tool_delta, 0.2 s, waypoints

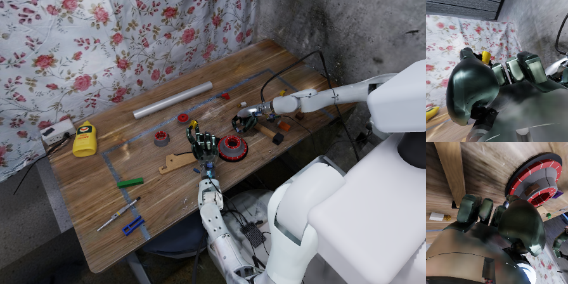R 114 964 758, -51 72 -48, 60 -11 -79, 0, tips 46 -151 236, 44 -158 234, 37 -138 147, 59 -137 142, 72 -143 123. L -77 774 636, -25 -81 53, 32 45 83, 69, tips -40 134 233, -40 218 231, -9 153 138, 12 156 132, 27 165 118. Camera 1002, 0 81 59, 100 0 0

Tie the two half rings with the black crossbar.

R500500500500500500500t500500500 L497504495500500500457t500500500i500500500r500500500
